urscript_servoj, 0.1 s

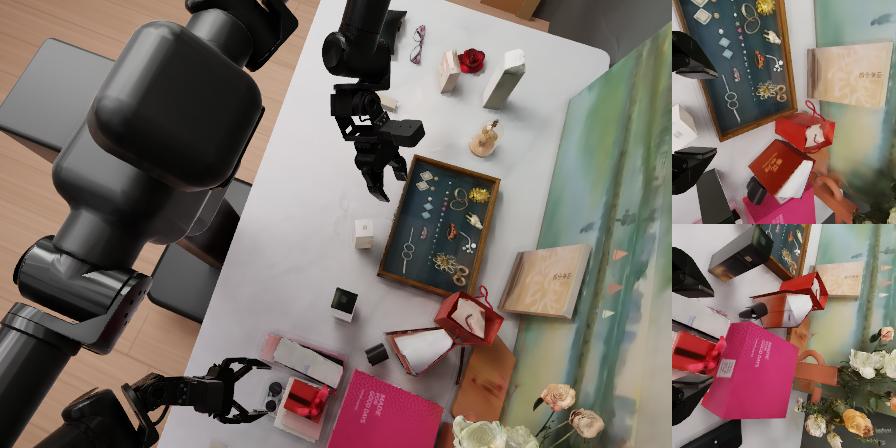R joints 11 -104 73 -135 -48 -36 -35, 244 -301 259, 78 29 -56, 35 -94 0, 74. L joints 52 119 -5 -147 101 -25 35, 327 185 276, 59 -34 -73, -26 -94 23, 64. Camera 341 -170 1198, -10 24 -96, 92 39 0
servoj([0.1954, -1.8169, 1.2707, -2.3577, -0.8457, -0.6236, -0.6167]) # right
rq_move(78) # right
servoj([0.9013, 2.0823, -0.0796, -2.5623, 1.7564, -0.4332, 0.6072]) # left
rq_move(103) # left

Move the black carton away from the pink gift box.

servoj([1.0079, 2.1421, 0.1497, -2.5485, 1.9669, -0.3983, 0.6186]) # left
rq_move(101) # left
